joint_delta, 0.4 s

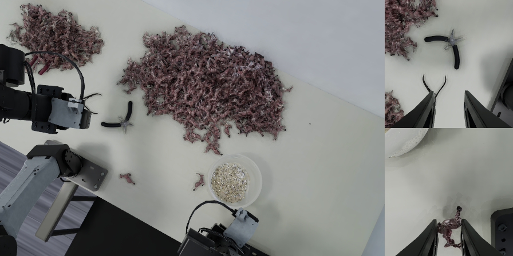R joints 88 71 33 -55 9 97, 31 -159 30, 15 -6 -99, -15 -99 4, 28. L joints 29 52 46 -79 21 101, 139 316 134, 24 -28 -93, -94 -32 -14, 35. Camera 152 6 753, 13 6 -99, 45 -89 0

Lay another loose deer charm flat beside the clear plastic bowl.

R504515479523527511494 L500500500500500500501
